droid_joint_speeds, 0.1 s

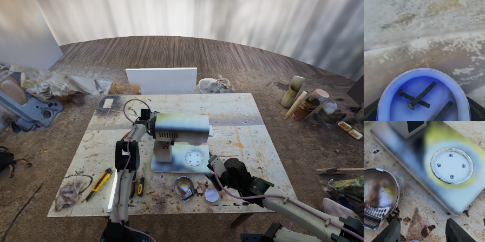R joints 42 67 40 -12 -3 -3, 253 -70 179, 53 55 -64, 72 -69 0, 36. L joints -2 158 135 -26 13 13, 667 251 26, 62 -24 -74, -35 -94 1, 61. Camera -86 46 924, 66 2 -75, 2 -100 -1

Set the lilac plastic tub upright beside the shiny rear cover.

[0.00, 0.00, 0.00, 0.00, 0.00, 0.00, 0.60, -0.01, -0.14, -0.13, 0.04, 0.00, -0.02, 0.37]
